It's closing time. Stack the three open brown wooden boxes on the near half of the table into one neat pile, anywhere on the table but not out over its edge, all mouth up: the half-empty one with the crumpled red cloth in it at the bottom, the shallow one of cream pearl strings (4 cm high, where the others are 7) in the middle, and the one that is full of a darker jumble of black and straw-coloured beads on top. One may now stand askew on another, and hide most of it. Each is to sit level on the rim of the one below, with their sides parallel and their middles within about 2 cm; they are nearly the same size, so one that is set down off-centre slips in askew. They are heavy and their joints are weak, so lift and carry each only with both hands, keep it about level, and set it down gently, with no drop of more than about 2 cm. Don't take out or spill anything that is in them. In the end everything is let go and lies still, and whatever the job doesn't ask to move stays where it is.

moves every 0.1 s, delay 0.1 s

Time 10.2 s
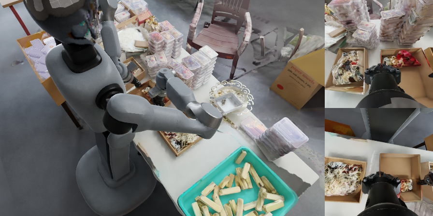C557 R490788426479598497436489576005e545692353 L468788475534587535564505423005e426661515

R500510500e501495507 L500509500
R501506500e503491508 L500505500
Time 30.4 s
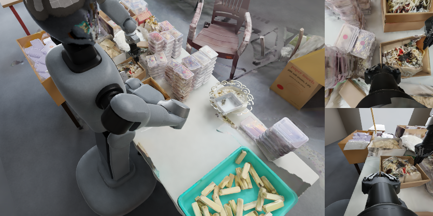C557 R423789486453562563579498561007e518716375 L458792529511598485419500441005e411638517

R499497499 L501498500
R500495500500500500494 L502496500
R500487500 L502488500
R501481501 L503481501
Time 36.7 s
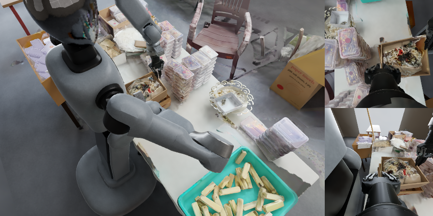C557 R455753427459563566584499554019e546679315 L497757468512598482414502449013e432615505

R507458505513501508540 L495462496500500501540
R511464505513502507530 L492465495499500501536
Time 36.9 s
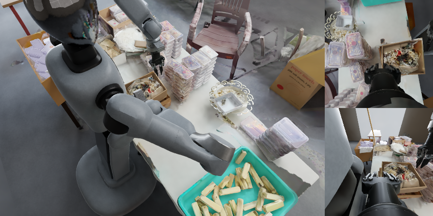C557 R455744428454553571584499554049e545676310 L497749468512598483414502449043e429609503

R510471504511502506512e487494469 L494469496499500501517
R508480503507502504500e490498478 L494480496500500501506
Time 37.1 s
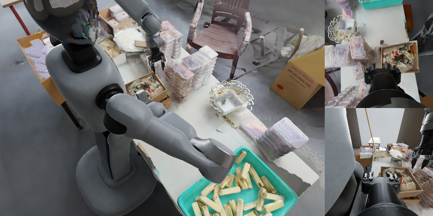C557 R455738428452545575584499554059e543674304 L497742468512598482414502449058e426606502

R508488503504502502500 L495487497
R506494503 L494496496e501491493
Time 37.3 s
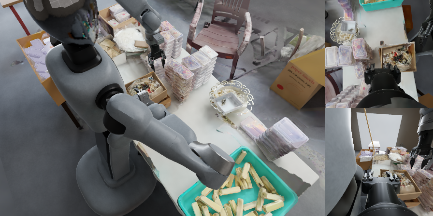C557 R456735428451542577584500554060e542674301 L497739467513598483414502449059e424603500

R507499503 L495500497e503493494
R506500503 L495502498
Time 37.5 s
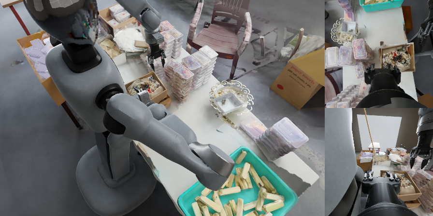C557 R456734428451542577584500554060e542673301 L497739467513598483414502449059e424602500

R506500503 L496502498
R507500503 L496502498
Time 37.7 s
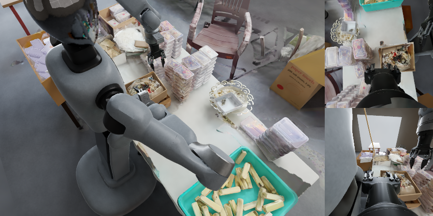C557 R456734428451542577584500554060e542673301 L497739467513598483414502449059e425602499

R507501503 L496502498
R505501502 L496501498
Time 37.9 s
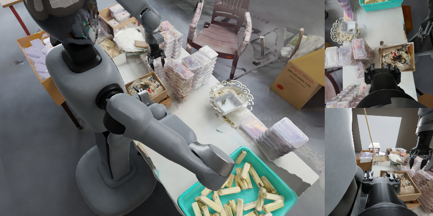C557 R456734428452541577584499553060e542673300 L496739467512598483414502449059e425602499

R504501501 L497501498
R503501501
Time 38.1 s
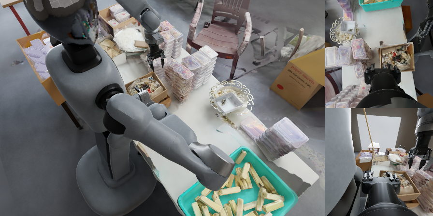C557 R457734429452542577585499553060e542673300 L496739467512598483414502449059e425602499

hold
hold
